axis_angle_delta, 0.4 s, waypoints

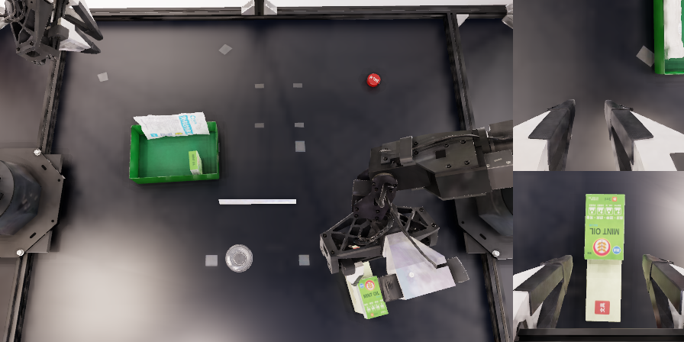R -130 -175 112, -55 -13 -83, -25 97 1, 52. L 236 265 174, 0 -43 -90, -100 0 0, 21. Camera -131 -4 693, 27 1 -96, 0 -100 -1

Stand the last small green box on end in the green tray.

right position: -1.0 -0.4 -4.3; rotation: -0.64 0.46 -0.61 1.8; gripper: 5.2
left position: 0.0 0.0 0.0; rotation: 0.43 0.90 0.01 0.1; gripper: 2.2
